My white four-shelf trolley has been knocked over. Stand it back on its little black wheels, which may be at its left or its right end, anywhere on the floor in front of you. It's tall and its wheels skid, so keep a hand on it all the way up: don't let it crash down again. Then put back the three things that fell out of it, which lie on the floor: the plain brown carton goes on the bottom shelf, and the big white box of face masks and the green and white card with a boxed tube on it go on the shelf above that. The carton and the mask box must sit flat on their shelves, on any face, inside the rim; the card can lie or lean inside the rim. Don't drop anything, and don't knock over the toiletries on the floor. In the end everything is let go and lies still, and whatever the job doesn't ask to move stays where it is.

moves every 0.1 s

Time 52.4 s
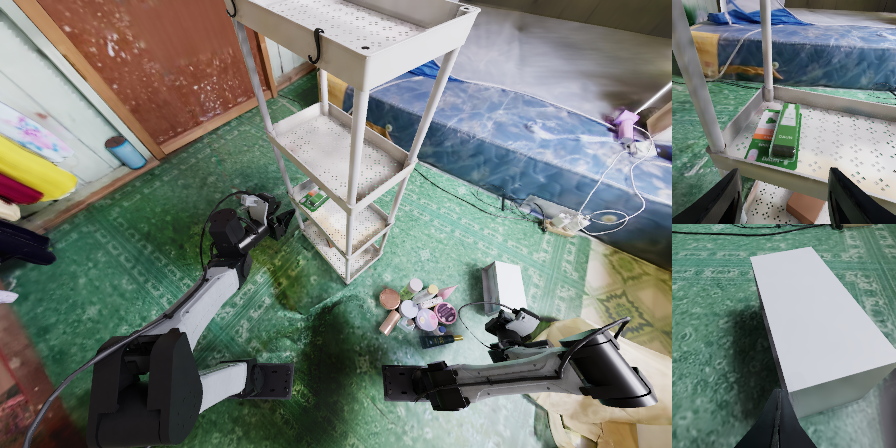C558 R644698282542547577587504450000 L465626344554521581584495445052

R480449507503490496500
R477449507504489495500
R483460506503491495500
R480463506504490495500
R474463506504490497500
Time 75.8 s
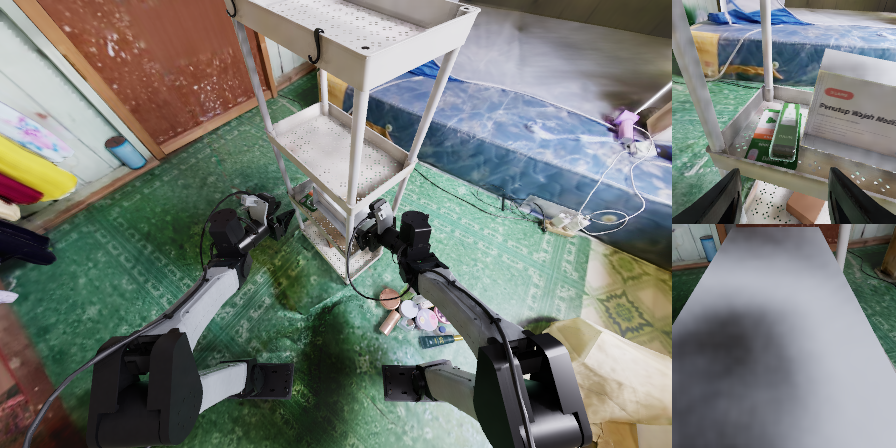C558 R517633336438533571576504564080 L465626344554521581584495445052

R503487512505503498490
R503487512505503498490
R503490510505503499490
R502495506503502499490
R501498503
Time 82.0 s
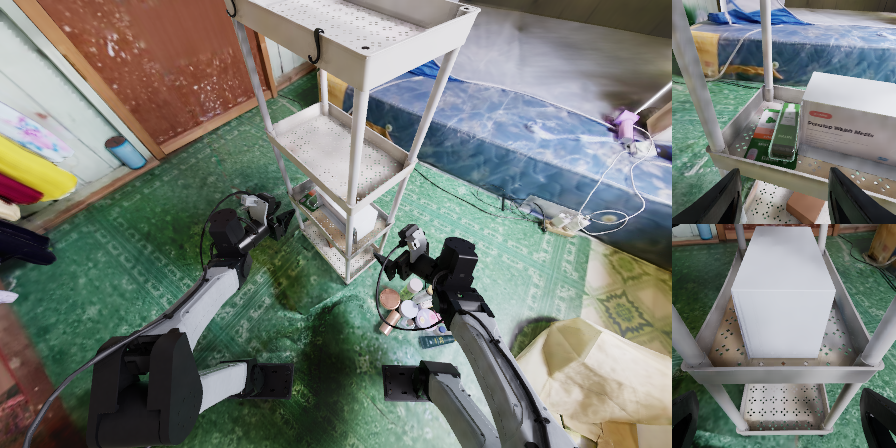C558 R536635316442539571578499563098 L465626344554521581584495445053

R503502497
R503504498
R503503498
R503503498
R503504499
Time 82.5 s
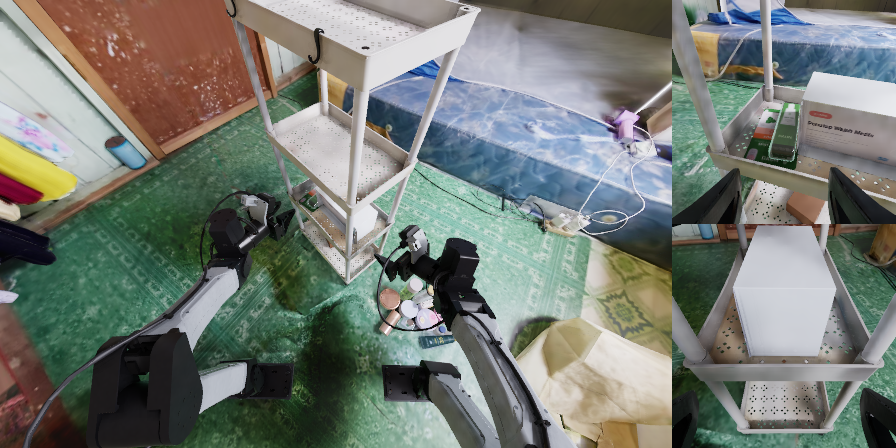C558 R536635316442540571577499563098 L465626344554521581584495445053

R502502500
R501502500
hold
hold
hold
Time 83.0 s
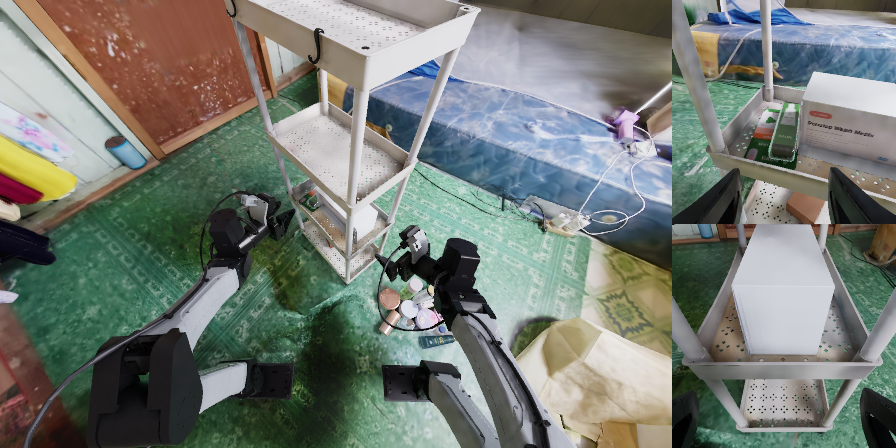C558 R536635316442540571577499563098 L465626344554521581584495445053

hold
hold
hold
hold
hold
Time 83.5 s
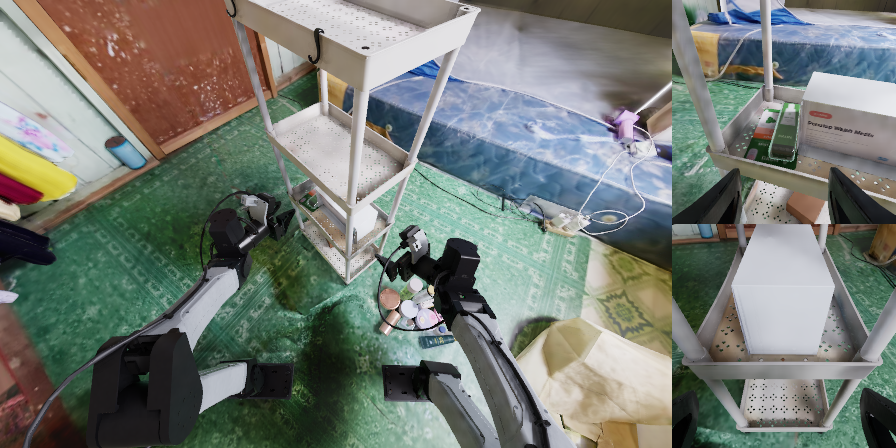C558 R537635316442540571577499563098 L465626344554521581584495445053

hold
hold
hold
hold
hold
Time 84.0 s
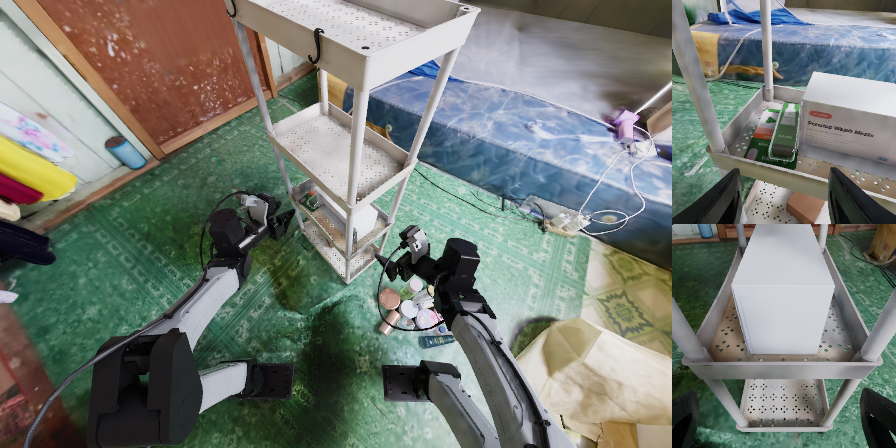C558 R537635316442540571577499563098 L465626344554521581584495445053

done
